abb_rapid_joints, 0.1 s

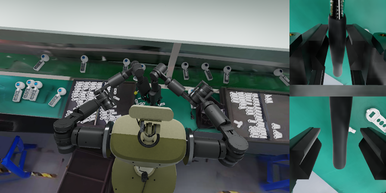R joints -19 110 32 -46 49 111 0, 372 -48 87, -8 -12 -99, 83 -56 0, 44. L joints -142 -107 143 -64 -54 97 -118, 411 9 92, -21 -32 -92, 82 -57 0, 18. Camera -199 12 1249, 48 3 -88, 9 -100 2
T_ROB_R: MoveAbsJ [-19.4,110.4,32.3,-46.0,48.9,111.2,0.4], vmax, fine, tool0;
T_ROB_R: g_MoveTo 43.8;
T_ROB_L: MoveAbsJ [-142.2,-107.2,142.7,-63.6,-53.6,97.2,-118.1], vmax, fine, tool0;
T_ROB_L: g_MoveTo 18.5;

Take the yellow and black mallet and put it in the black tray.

T_ROB_R: MoveAbsJ [-19.2,109.8,32.5,-47.4,49.4,112.3,0.9], vmax, fine, tool0;
T_ROB_R: g_MoveTo 44.8;
T_ROB_L: g_MoveTo 0.0;
